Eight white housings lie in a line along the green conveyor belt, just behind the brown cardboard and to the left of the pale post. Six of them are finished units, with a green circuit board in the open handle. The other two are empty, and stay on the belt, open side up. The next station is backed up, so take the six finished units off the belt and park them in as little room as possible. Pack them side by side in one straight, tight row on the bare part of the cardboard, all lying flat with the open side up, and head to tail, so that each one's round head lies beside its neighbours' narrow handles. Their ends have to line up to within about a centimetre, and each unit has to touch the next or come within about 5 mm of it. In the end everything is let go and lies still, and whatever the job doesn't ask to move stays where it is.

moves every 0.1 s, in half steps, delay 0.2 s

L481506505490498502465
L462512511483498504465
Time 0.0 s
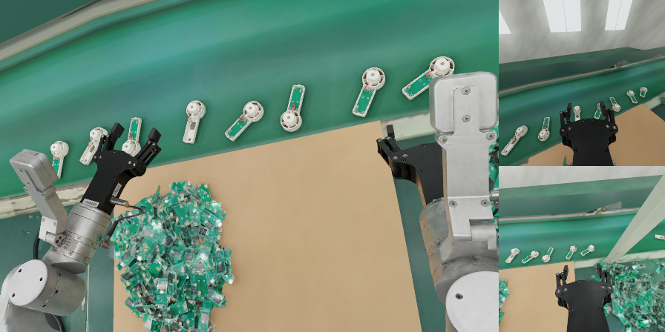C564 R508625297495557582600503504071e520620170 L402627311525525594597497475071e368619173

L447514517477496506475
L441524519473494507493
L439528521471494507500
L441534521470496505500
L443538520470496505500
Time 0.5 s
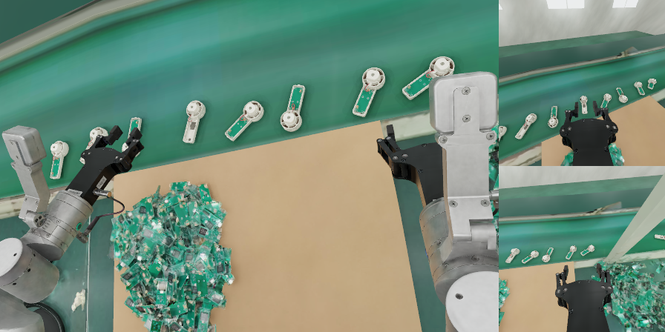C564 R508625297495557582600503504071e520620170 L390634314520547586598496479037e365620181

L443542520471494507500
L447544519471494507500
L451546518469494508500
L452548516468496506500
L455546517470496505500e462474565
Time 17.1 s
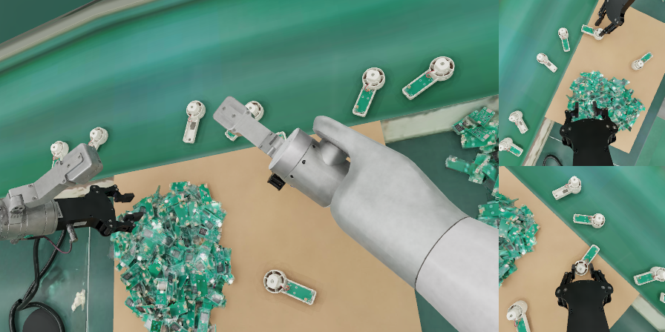C564 R451670304462587530562499579035e532584233 L387648283534591522555499416035e318559213

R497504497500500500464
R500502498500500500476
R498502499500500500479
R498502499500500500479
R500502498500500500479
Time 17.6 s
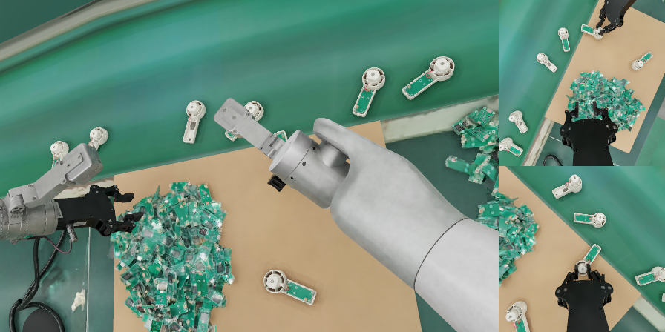C564 R451671303462587531562499579021e533584233 L387648283534591522555499416035e318559213

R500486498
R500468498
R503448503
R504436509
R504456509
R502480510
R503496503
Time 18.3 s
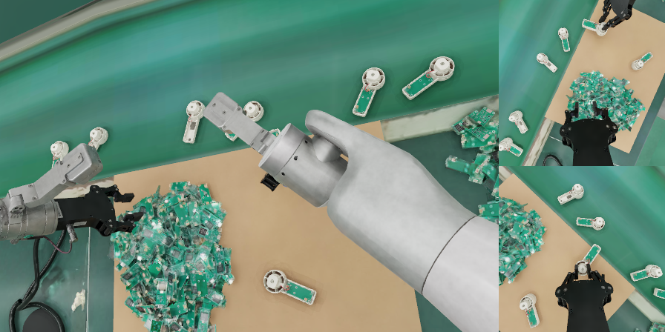C564 R451661302462587530562500579021e534582233 L387648283534591522555499416035e318559213

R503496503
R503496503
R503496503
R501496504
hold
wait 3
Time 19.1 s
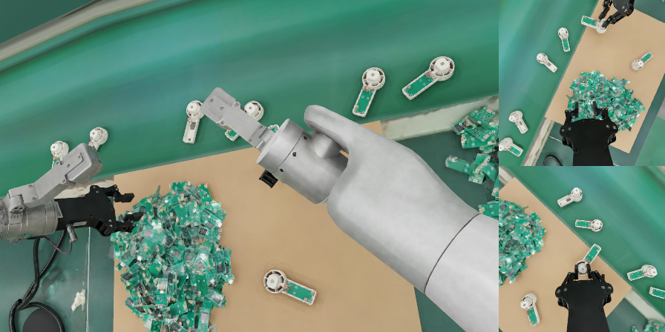C564 R451661303462587530562499579021e535581233 L387648283534591522555499416035e317559212

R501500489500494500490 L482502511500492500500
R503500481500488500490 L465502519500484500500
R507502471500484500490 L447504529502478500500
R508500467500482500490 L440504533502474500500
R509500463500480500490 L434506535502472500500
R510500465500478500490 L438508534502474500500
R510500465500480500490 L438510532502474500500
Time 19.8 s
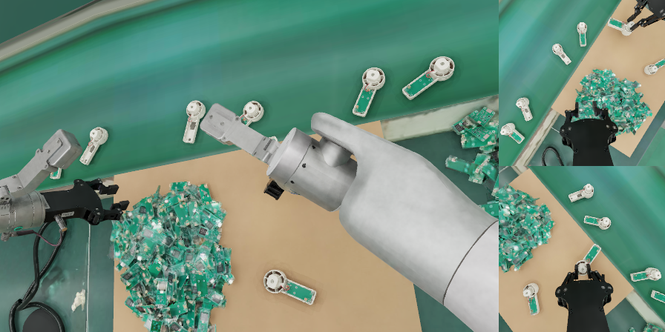C564 R452661296458587524550500587021e539578232 L375649290530591529570499429035e317558210

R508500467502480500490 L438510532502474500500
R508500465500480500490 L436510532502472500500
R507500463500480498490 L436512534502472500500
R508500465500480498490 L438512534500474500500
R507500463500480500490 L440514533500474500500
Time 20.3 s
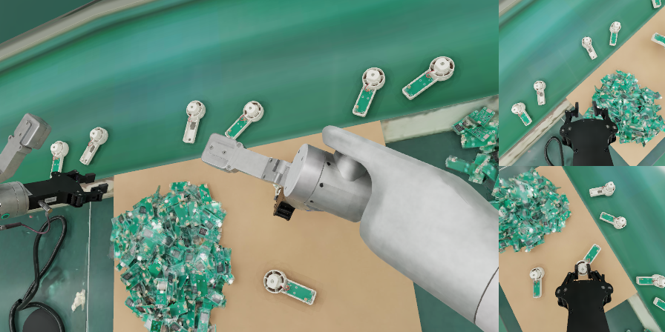C564 R454661287455588517533499594021e543574230 L359652299523590537585499448035e316558209

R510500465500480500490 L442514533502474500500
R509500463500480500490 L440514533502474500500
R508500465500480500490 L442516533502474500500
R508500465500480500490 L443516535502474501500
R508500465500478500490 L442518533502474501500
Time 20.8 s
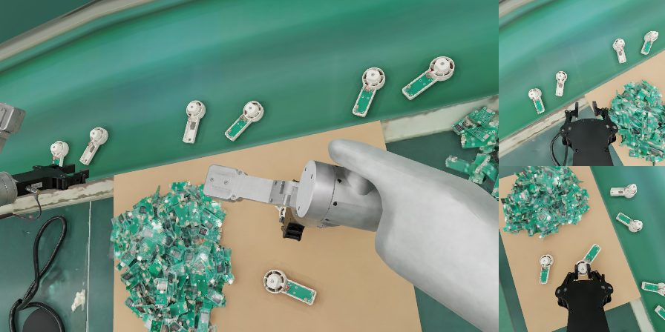C564 R455661278452587508516500599021e546570229 L344655307514589543595499470035e317560211

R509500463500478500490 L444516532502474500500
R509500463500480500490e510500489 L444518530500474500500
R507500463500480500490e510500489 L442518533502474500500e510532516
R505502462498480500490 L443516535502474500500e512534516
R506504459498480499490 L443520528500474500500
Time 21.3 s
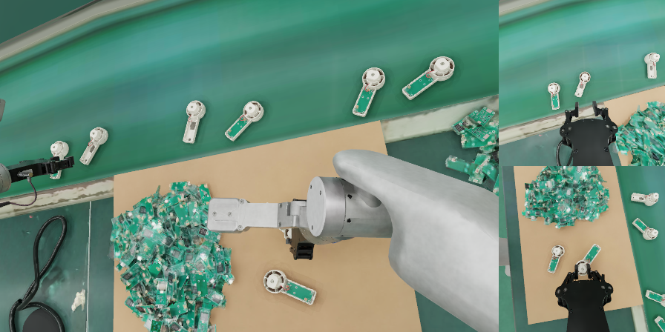C564 R457660269451587500497499600021e548568227 L328658316503588547600500493035e319564215

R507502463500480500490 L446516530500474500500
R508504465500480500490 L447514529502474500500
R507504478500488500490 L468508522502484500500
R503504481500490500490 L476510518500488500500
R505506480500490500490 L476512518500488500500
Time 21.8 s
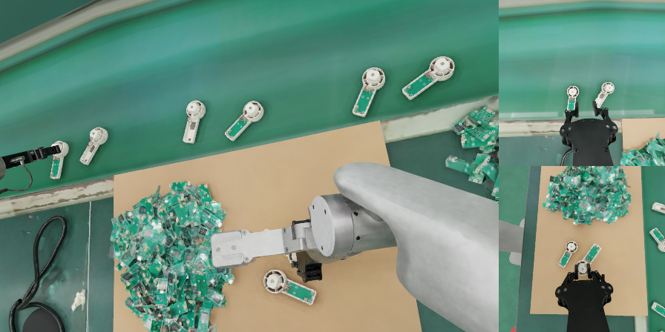C564 R458661261452587492482499598021e549566226 L315662322493588547599500515035e322570220

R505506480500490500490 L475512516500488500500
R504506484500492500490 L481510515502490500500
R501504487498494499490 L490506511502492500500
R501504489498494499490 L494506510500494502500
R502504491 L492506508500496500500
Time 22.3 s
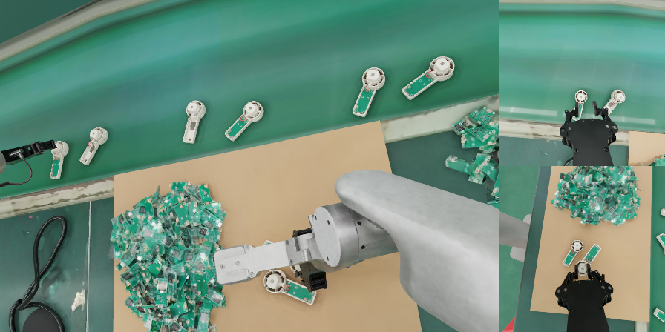C564 R459662257453587488475499597021e550566226 L309665325489588547597499524035e325573224

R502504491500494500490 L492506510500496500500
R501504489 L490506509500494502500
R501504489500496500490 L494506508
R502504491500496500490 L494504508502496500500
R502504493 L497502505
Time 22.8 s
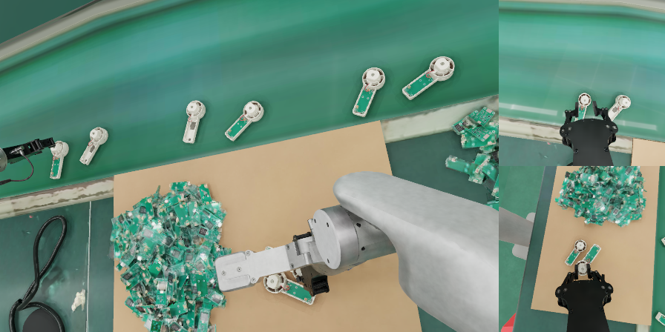C564 R459663256453588487472499596021e549566226 L306666327486588546596500529035e327574226

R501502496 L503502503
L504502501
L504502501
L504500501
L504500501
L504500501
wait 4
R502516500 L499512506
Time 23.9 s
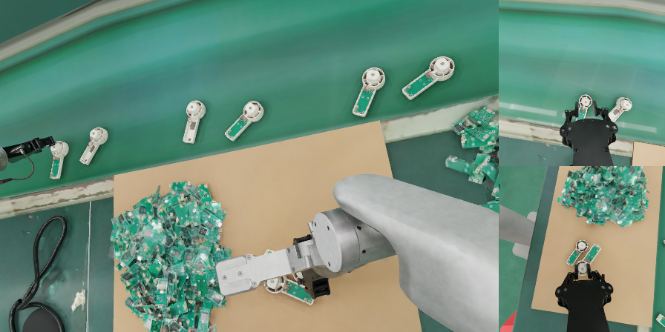C564 R459663255454588486471499596021e549566226 L306667328485587547595500530035e327575227

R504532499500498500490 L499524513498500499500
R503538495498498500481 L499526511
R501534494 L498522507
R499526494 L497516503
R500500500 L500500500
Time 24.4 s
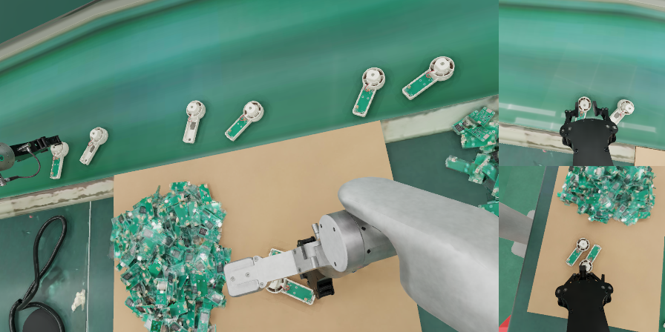C564 R460668255454587485469500595000e548568227 L306671329486588546595499530035e330577230

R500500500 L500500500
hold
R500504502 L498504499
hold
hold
